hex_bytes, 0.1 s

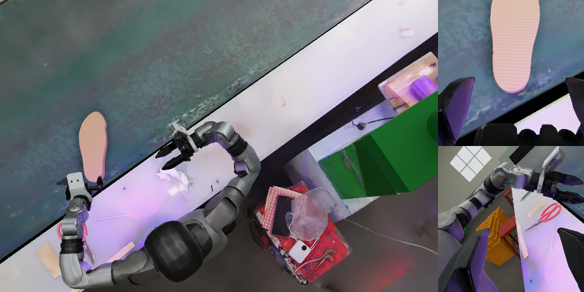R -173 1240 146, -84 -1 -54, -40 68 61, 60. L -441 1375 101, -9 75 65, 99 1 12, 81. Camera 1468, 0 99 15, 100 0 0

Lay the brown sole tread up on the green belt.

done
